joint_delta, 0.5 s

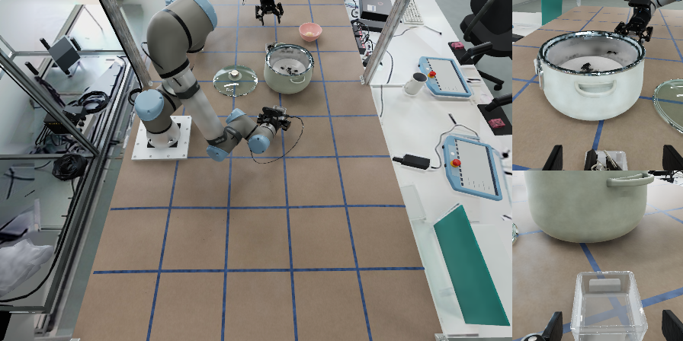R joints 57 -64 128 -129 -29 -118, 529 -277 36, 30 84 -45, 94 -34 0, 88. L joints -58 -101 -120 -82 34 128, 513 271 150, 18 -87 -45, -98 -20 0, 88. Camera 429 -1113 1015, 0 48 -88, 100 0 0

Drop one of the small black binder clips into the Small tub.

R522526506431509542501
